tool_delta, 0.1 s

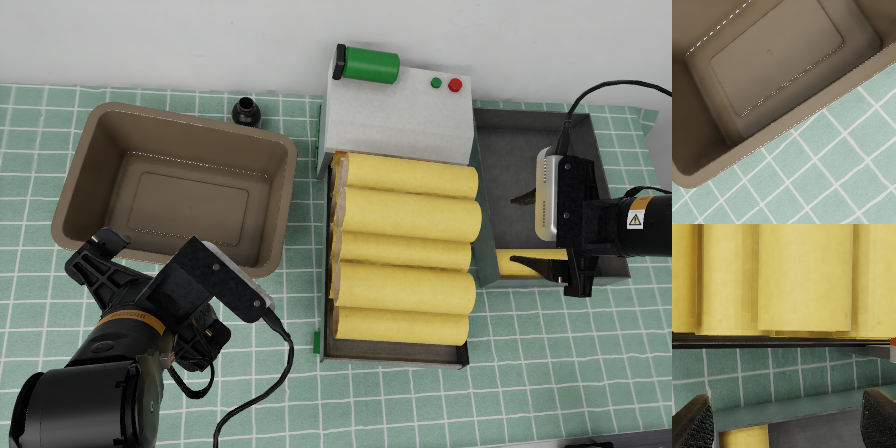R 312 492 180, -33 90 27, 0 -29 96, 64. L -91 499 103, -3 85 53, 74 37 -56, 100. Camera 733, 16 93 33, 99 -17 0

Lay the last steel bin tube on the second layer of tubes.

R463494508507499500499 L500500500500500500501
